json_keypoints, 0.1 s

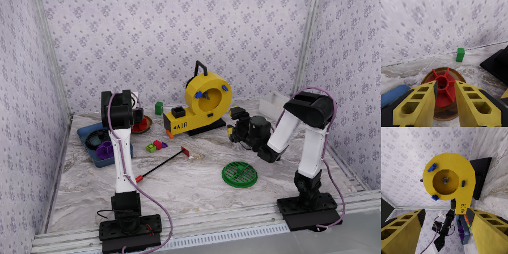R 345 -109 175, 95 30 0, 0 0 -100, 71. L 553 263 109, 88 -26 -41, -29 -96 0, 28. Camera -735 226 941, 80 -13 -58, -16 -99 0
{"right": {"points": [230.1, -144.8, 174.6, 344.7, -109.2, 220.3, 344.7, -109.2, 129.0]}, "left": {"points": [448.1, 294.2, 158.1, 546.3, 239.8, 109.1, 560.1, 286.1, 109.2]}}

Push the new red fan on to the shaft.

{"right": {"points": [230.2, -144.8, 174.7, 344.8, -109.2, 220.8, 344.8, -109.1, 128.7]}, "left": {"points": [436.8, 270.9, 149.4, 543.8, 236.6, 100.9, 548.6, 284.1, 101.3]}}
